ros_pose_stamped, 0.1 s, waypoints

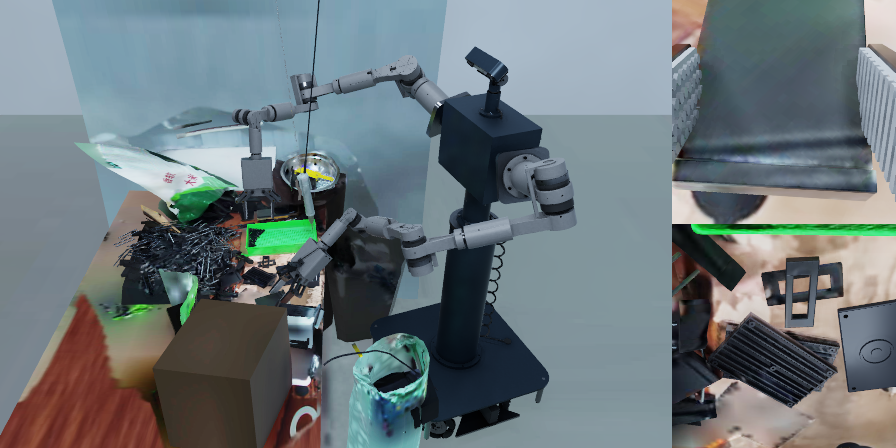R 605 -263 143, 8 25 -97, -96 27 -1, 78. L 627 24 43, 74 11 -66, 16 -99 1, 50. Camera 946 1414 1274, -28 -78 -56, -94 34 0
right_pose: {position: {x: 0.6046, y: -0.2632, z: 0.1428}, orientation: {x: -0.601, y: 0.788, z: 0.074, w: 0.108}}
right_gripper: {position: 0.0781}
left_pose: {position: {x: 0.6267, y: 0.0239, z: 0.0425}, orientation: {x: -0.909, y: -0.074, z: -0.409, w: 0.029}}
left_gripper: {position: 0.0500}

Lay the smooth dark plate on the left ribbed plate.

right_pose: {position: {x: 0.6018, y: -0.2640, z: 0.1379}, orientation: {x: -0.603, y: 0.788, z: 0.076, w: 0.102}}
right_gripper: {position: 0.0806}
left_pose: {position: {x: 0.6346, y: -0.0273, z: 0.0375}, orientation: {x: -0.913, y: 0.029, z: -0.406, w: -0.017}}
left_gripper: {position: 0.0394}
